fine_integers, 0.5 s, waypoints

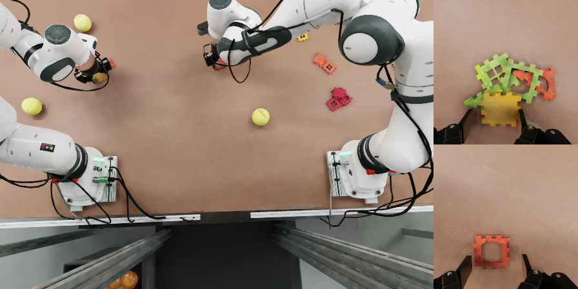R 422 -10 20, -1 -2 -100, 41 -91 1, 68. L 374 501 13, 12 7 -99, 49 -87 -1, 61. Camera -168 23 1052, 22 -1 -97, -3 -100 0
42226,-988,2014,30544,6592,-259,6849,37416,50123,1317,-29937,-7865,-2019,6091

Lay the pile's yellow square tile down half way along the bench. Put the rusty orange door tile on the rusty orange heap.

42693,-39,1122,30739,6610,-37,6878,37759,49712,1228,-29986,-7882,-2049,6070
